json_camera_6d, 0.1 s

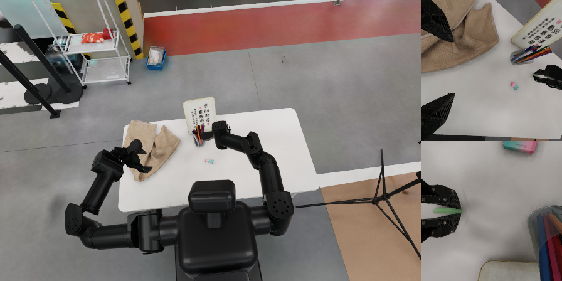R 105 16 1607, 18 29 94, -10 -94 31, 11. L -334 114 1392, 52 14 84, 47 77 -43, 95. Camera 1437, -2 -48 -88
{"right": {"position": [0.105, 0.016, 1.607], "rotation": [-0.978, 0.150, 0.142, -0.100, -0.944, 0.314], "gripper": 0.011}, "left": {"position": [-0.334, 0.114, 1.392], "rotation": [0.708, -0.622, -0.335, 0.474, 0.769, -0.428], "gripper": 0.095}}

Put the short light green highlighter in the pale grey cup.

{"right": {"position": [0.105, 0.015, 1.603], "rotation": [-0.978, 0.150, 0.143, -0.099, -0.945, 0.312], "gripper": 0.000}, "left": {"position": [-0.334, 0.114, 1.392], "rotation": [0.708, -0.622, -0.335, 0.474, 0.770, -0.427], "gripper": 0.095}}
